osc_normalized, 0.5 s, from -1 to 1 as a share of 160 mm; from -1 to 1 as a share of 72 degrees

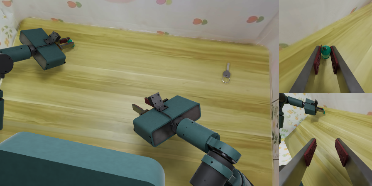R 338 -26 198, 38 66 -65, 67 -68 -30, 34. L 555 293 51, 64 -49 -59, -60 -80 0, 16. Camera 163 -54 859, 30 6 -95, 20 -98 0

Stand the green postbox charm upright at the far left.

[0.000, 0.000, 0.000, 0.002, -0.001, 0.000, 0.22, 0.011, 0.007, -0.061, 0.000, 0.001, 0.007, 1.00]
